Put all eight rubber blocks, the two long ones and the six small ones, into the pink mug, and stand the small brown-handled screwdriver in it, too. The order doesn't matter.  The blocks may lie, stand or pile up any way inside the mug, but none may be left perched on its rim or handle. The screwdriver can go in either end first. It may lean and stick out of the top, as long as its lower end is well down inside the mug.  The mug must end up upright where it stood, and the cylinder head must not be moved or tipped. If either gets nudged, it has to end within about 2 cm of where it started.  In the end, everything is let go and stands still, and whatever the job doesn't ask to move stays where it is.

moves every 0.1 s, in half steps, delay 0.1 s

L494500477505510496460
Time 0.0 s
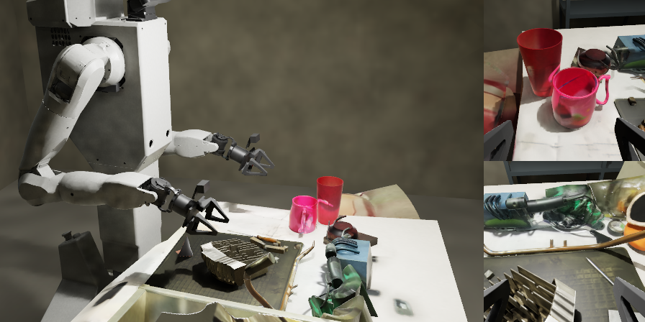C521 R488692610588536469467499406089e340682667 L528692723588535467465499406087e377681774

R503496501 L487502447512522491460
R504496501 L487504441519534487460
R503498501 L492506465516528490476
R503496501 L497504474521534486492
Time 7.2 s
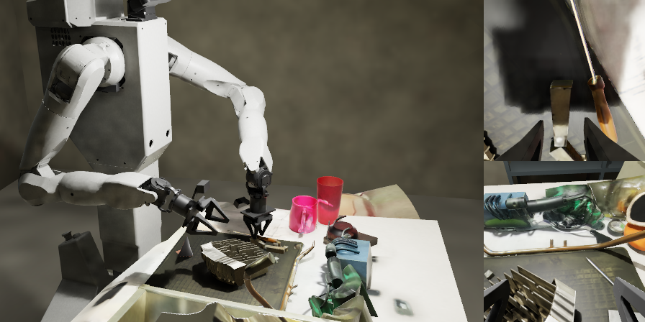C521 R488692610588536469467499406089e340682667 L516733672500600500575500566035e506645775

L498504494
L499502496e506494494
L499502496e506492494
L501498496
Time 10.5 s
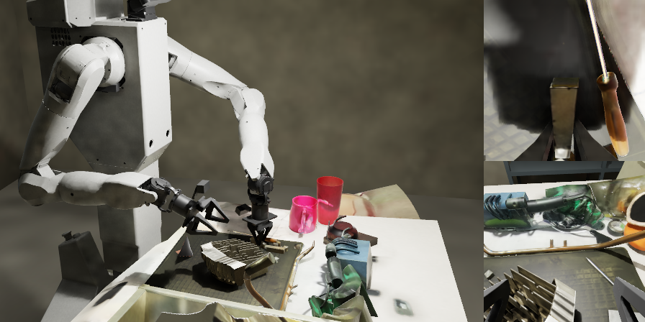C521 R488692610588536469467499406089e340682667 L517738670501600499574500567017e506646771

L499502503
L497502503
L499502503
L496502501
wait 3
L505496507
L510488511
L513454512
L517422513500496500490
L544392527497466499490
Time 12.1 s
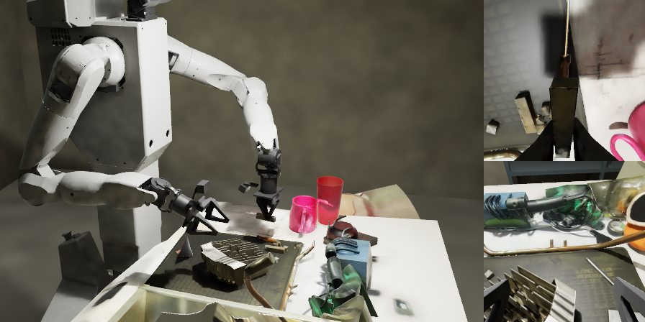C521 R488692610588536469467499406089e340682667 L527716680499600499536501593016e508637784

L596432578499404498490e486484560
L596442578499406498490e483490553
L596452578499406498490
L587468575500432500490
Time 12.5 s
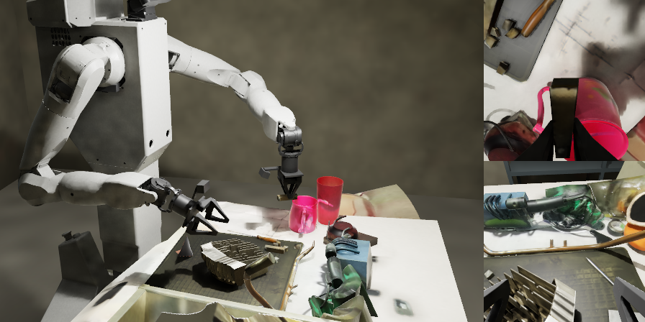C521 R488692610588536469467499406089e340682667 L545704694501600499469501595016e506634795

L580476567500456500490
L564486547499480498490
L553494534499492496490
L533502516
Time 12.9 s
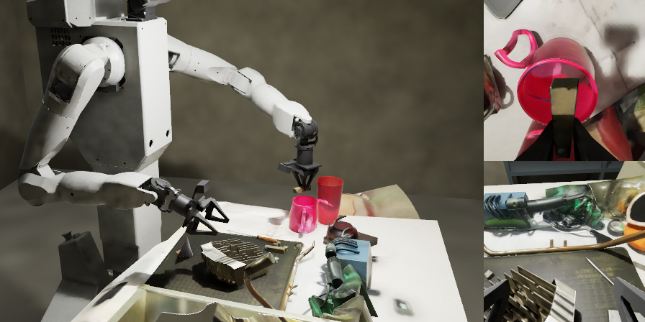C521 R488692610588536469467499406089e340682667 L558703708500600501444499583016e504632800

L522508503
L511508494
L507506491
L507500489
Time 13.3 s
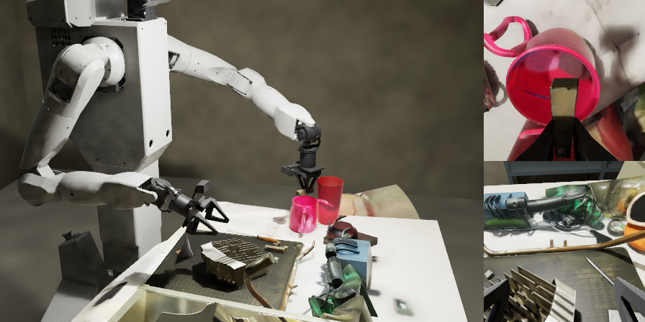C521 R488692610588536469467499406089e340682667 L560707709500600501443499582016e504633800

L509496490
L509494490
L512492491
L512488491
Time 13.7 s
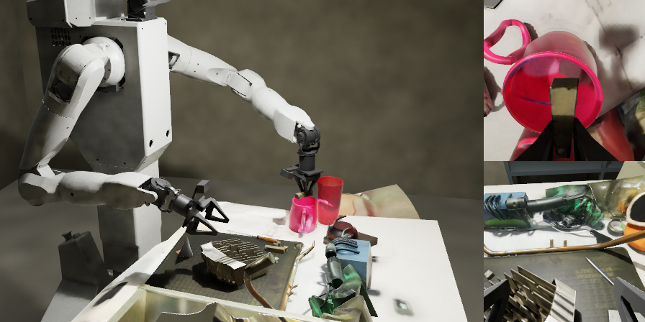C521 R488692610588536469467499406089e340682667 L559709709500600501443499582016e504634799

L512486491
L512484491
L512484491
L509488495
L507490495
L506494498
hold
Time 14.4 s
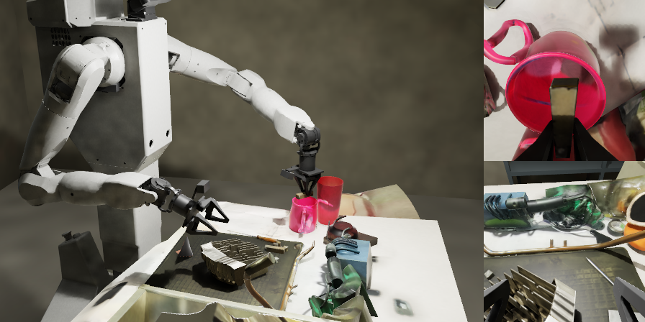C521 R488692610588536469467499406089e340682667 L560709708500600500443500583016e504634799

hold
L498506490
L496514482
L495528485
L495540491
L496546501
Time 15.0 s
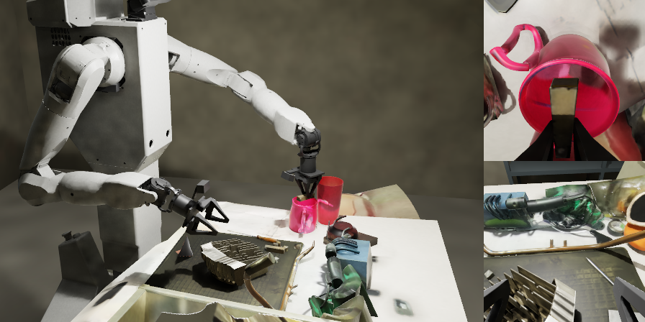C521 R488692610588536469467499406089e340682667 L561711705502600499444502583016e504635797

L494550506
L493548505
L494544502
L496536501
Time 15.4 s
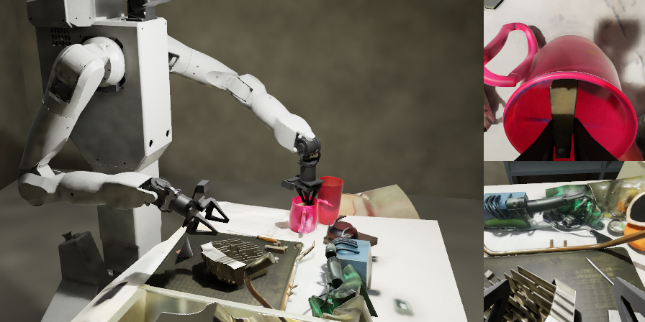C521 R488692610588536469467499406089e340682667 L561718706502600499443501582016e504638795

L494532502
L494524502
L494520502
L494514502501500502514
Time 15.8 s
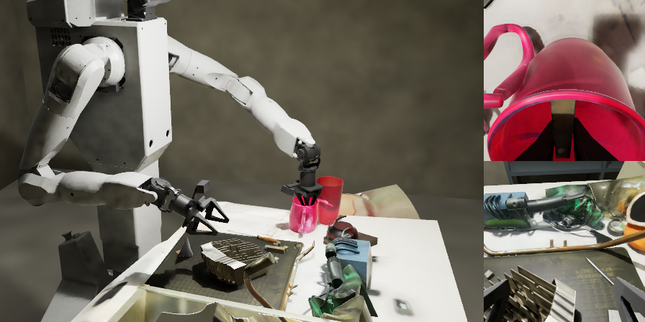C521 R488692610588536469467499406089e340682667 L561723705502600499443501582016e503640794

L496510501501500502505
L497508503
L496506501
L494504502
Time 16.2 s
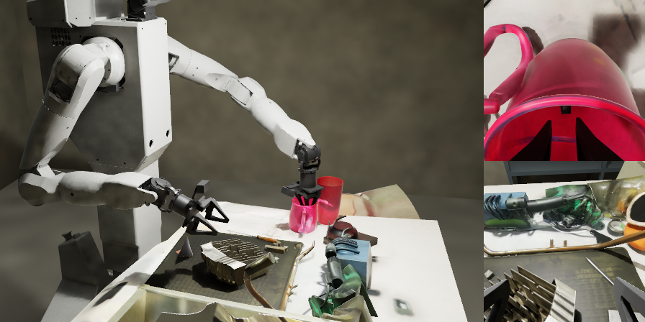C521 R488692610588536469467499406089e340682667 L561724705501600499444501583021e503640793

L494504502
L496504501
L497504503
hold
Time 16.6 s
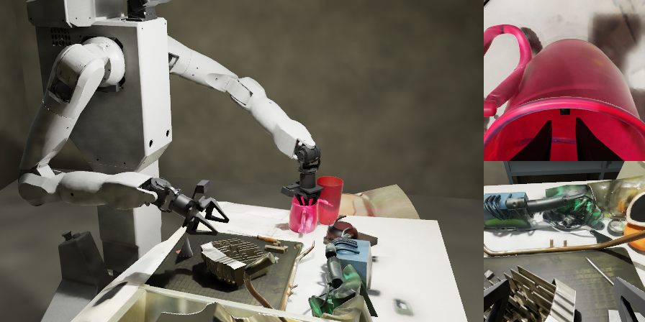C521 R488692610588536469467499406089e340682667 L560725706501600500444501583021e503640793

hold
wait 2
L500468500
L500436500
L498402484500506500500
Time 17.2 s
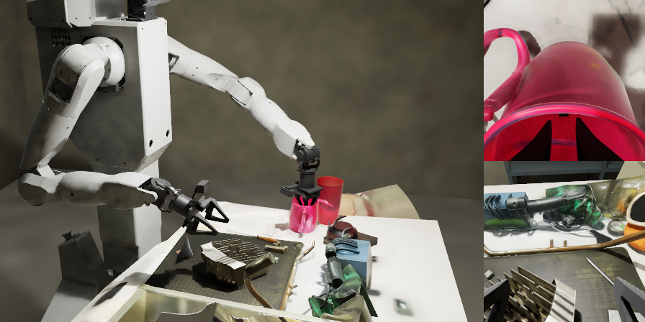C521 R488692610588536469467499406089e340682667 L558724706500600500444500583021e503640794

L508378469499510496500
L500404423496536495509
L483442387495562498509
L466500364498578501507
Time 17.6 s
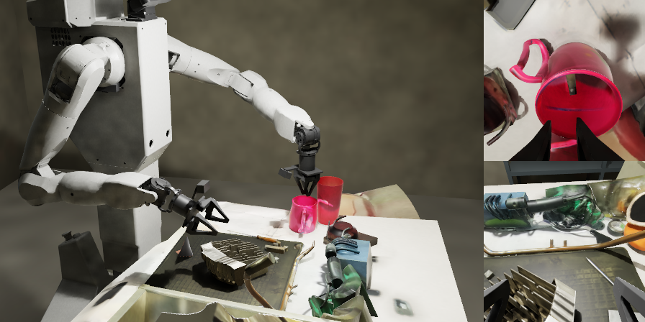C521 R488692610588536469467499406089e340682667 L559705698501600500458501591023e507634792

L457536356500582500500
L467560378500576500500
L478566397500568500500e501532404
L487562430500544500500e493530428
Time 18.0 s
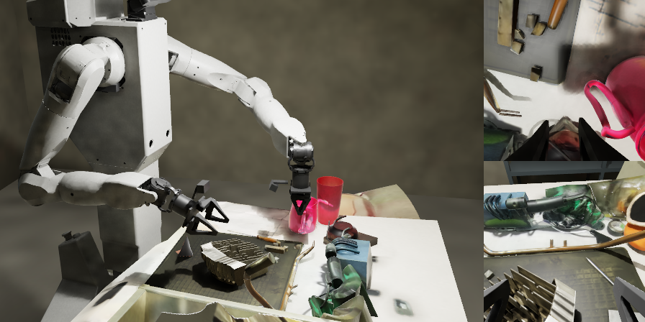C521 R488692610588536469467499406089e340682667 L550714674500600500512500599026e510637774

L494556453499524498500
L493550475498510501500
L494550489
L496538495
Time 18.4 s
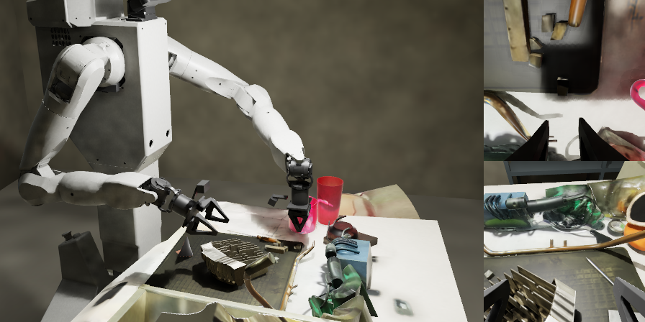C521 R488692610588536469467499406089e340682667 L550723666501600499529500596026e510641764

L501528497
L501518496
L498516494
L499512496
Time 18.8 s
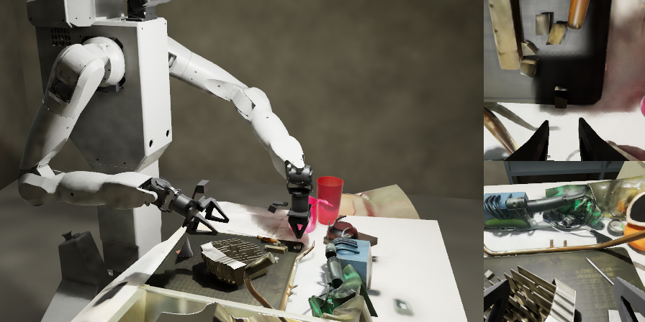C521 R488692610588536469467499406089e340682667 L550729666501600499528501596026e508644762

L499512498e505492492
L499508498e506490494
L503504497
L507492491
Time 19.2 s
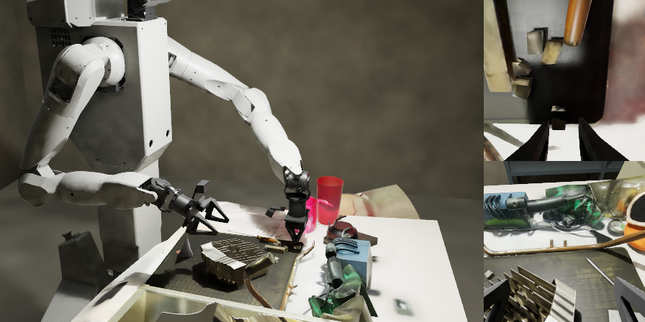C521 R488692610588536469467499406089e340682667 L547734667500600501530499596026e508644761

L508490493
L506492494
L506492494
L504492494
L505494496
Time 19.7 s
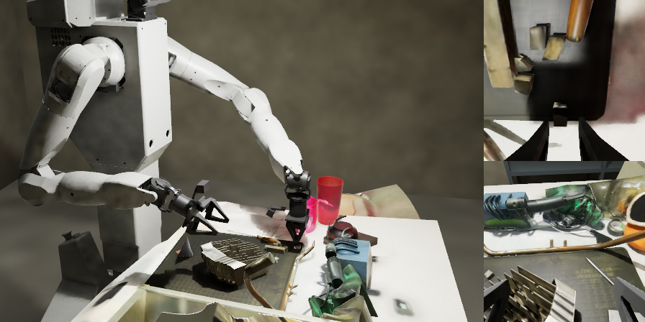C521 R488692610588536469467499406089e340682667 L548733666500600500529500596026e508644761

L503498497
L500500500
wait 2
L499508503
L497518503
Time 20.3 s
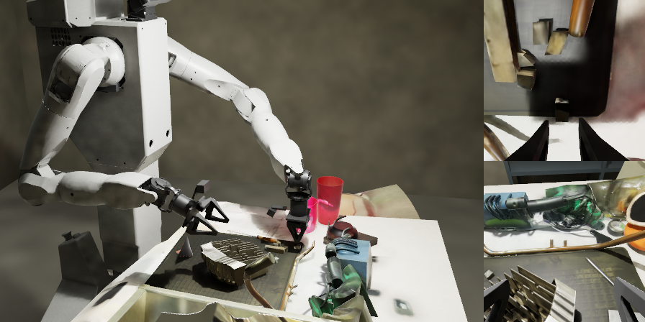C521 R488692610588536469467499406089e340682667 L549733666500600500529500596026e508643761

L494526502
L492530503
L491530503
L489530504
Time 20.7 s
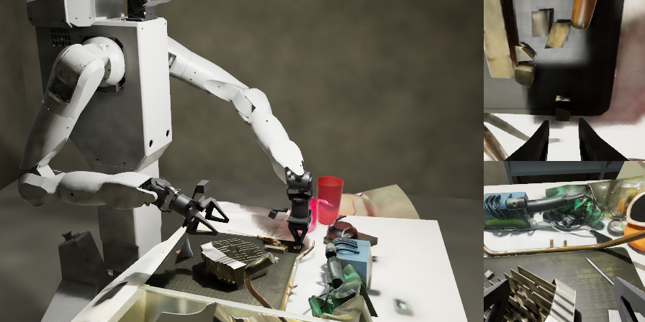C521 R488692610588536469467499406089e340682667 L550735665501600499529501596026e508644760

L492524503
L494518502
L494512502
L494512502
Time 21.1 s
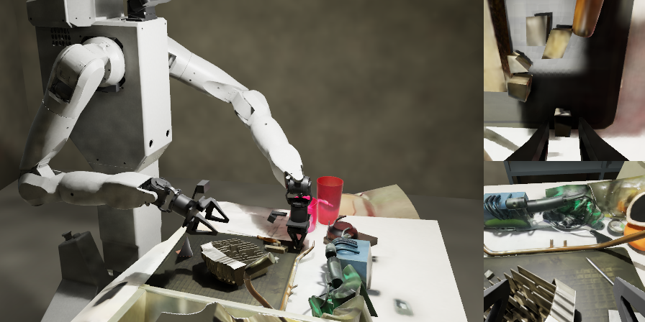C521 R488692610588536469467499406089e340682667 L549738665501600499528501596026e507645759

L494510502502502499475
L495510504502502499475
L492508503501502502485
L492506503501502502489
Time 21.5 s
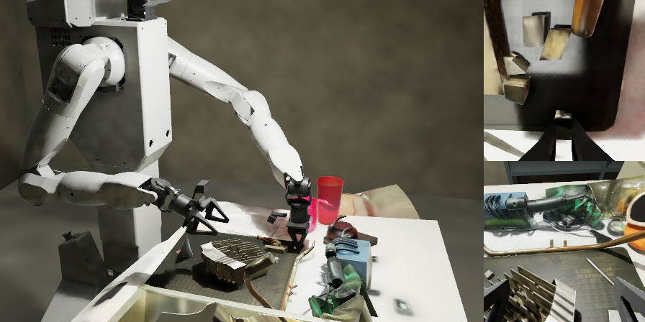C521 R488692610588536469467499406089e340682667 L549739665501600499529500596013e507645759

L494506502501500502489
L494506502501500502489
L494506502
L496506501
L496504501
L496504501
L496504501
L496504501
L496504501
L496504501
L496504501
hold
L498502501
L496502501
L502496506
L508488510
L507458508
L508428504
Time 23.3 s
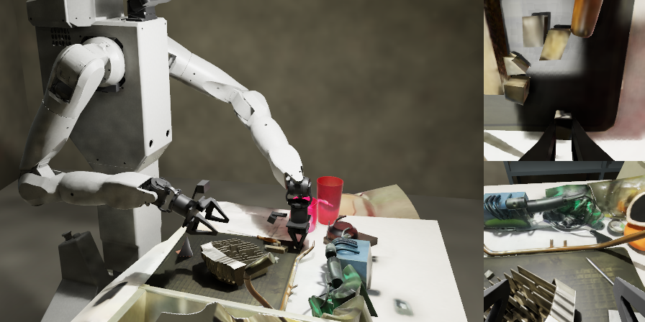C521 R488692610588536469467499406089e340682667 L549739665501600499529500596013e507646758

L517386513496484495490
L529354521491466493490
L539356548487446492490
L541380572485434493490
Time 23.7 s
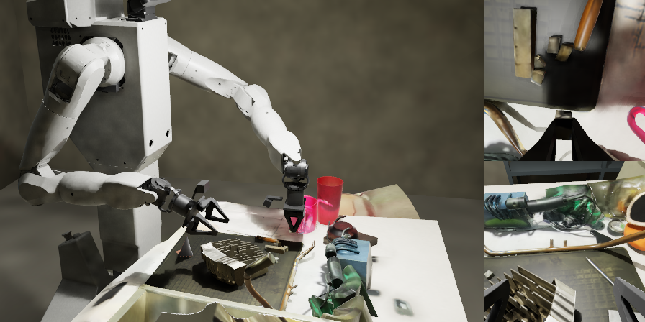C521 R488692610588536469467499406089e340682667 L546721668499600495514505599013e509641769

L538414599485428495490
L530440612488430496490
L530468623489432498490
L533482626486434497490
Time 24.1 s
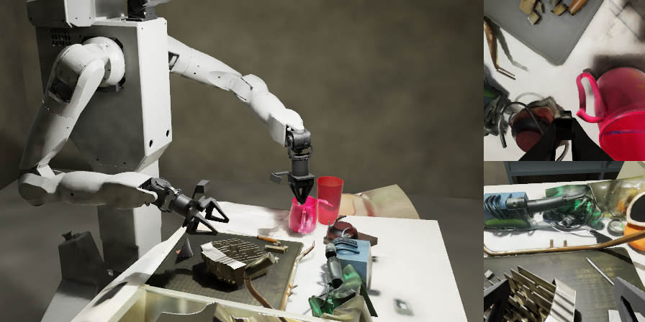C521 R488692610588536469467499406089e340682667 L553705681506599487472514595013e507637788

L535520609492458496490e453508583
L533556592499484498490e461516550
L522578543
L509574507
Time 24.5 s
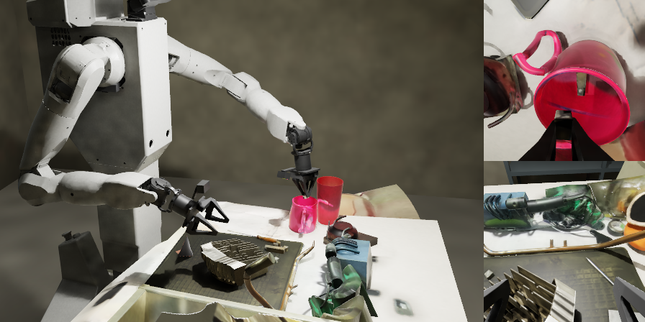C521 R488692610588536469467499406089e340682667 L559709703512598484445520581013e499638804

L512548487
L514530480
L516518486
L518512491
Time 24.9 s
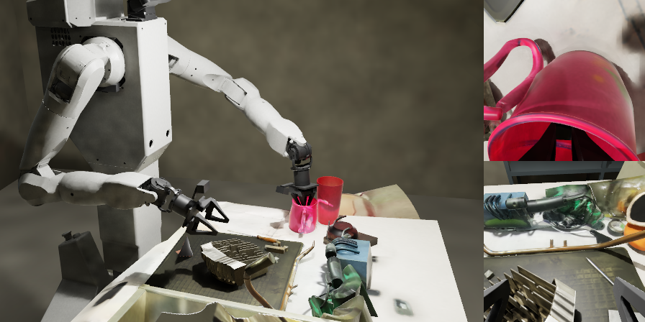C521 R488692610588536469467499406089e340682667 L559724703510598484444519581013e497643801

L516504496
L511500496
L511494496499500496514
L513490495499500496505
